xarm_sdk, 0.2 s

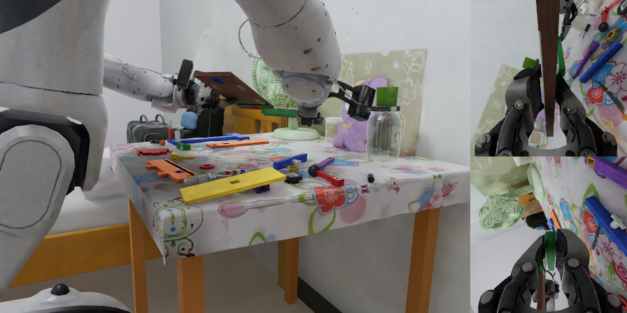R 500 -106 129, 58 70 -41, -39 -20 -90, 12. L 379 63 167, 48 -87 0, -37 -21 -91, 11. Camera -22 -813 207, 41 89 -20, 91 -42 0
right.set_servo_cartesian([499.8, -106.1, 128.8, -114.4, 8.9, -43.5])
right.set_gripper_position(85)
left.set_servo_cartesian([378.5, 63.1, 167.1, -89.7, -24.8, -151.1])
left.set_gripper_position(76)

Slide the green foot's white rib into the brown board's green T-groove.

right.set_servo_cartesian([496.1, -94.4, 135.9, -114.0, 8.9, -42.9])
right.set_gripper_position(0)
left.set_servo_cartesian([376.8, 62.0, 166.2, -89.8, -24.8, -151.1])
left.set_gripper_position(0)
